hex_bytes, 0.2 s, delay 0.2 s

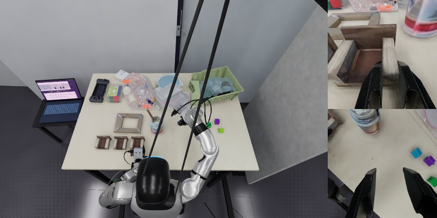R 85 813 454, -31 91 28, 68 0 74, 39. L -151 1006 381, 4 31 95, 100 0 -4, 16. Camera 1034, -1 84 55, 100 1 0

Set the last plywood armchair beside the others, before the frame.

8008008008008008008018008008008077FD8029E1
